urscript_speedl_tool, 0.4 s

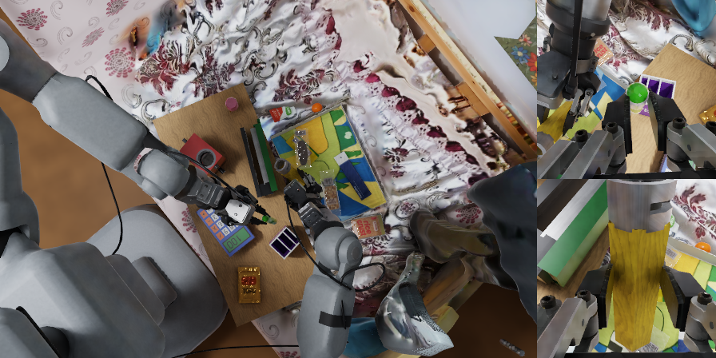R 52 1197 68, -26 77 59, 71 -26 65, 37. L -22 1045 -44, 63 71 -31, -43 -2 -90, 13. Camera 1390, -1 100 5, 100 1 0

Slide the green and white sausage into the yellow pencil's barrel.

speedl(in_tool([0.000, 0.000, 0.000, 0.00, 0.00, 0.00]), a=5) # right
rq_move(255) # right
speedl(in_tool([-0.047, -0.075, -0.071, 0.03, 0.20, -0.11]), a=5) # left
rq_move(237) # left
